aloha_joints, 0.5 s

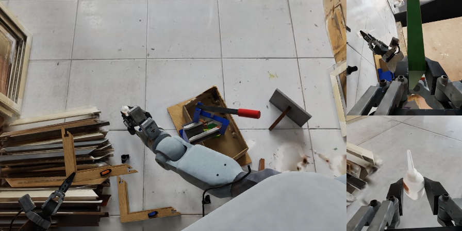R joints -50 87 -2 48 16 4 12, 596 -60 54, 86 15 -50, 19 -98 3, 29. L joints 52 -40 26 -63 -100 13 63, 414 173 237, 50 -87 -1, -27 -16 95, 20. Camera 105 27 1190, 32 -18 -93, -50 -87 0
[0.908, -0.698, 0.448, -1.107, -1.742, 0.229, 1.106, 0.20, -0.873, 1.518, -0.036, 0.845, 0.284, 0.071, 0.212, 0.29]

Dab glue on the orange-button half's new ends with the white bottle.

[0.908, -0.698, 0.448, -1.107, -1.742, 0.229, 1.106, 0.00, -0.861, 1.494, -0.118, 0.796, 0.393, 0.139, 0.231, 0.22]
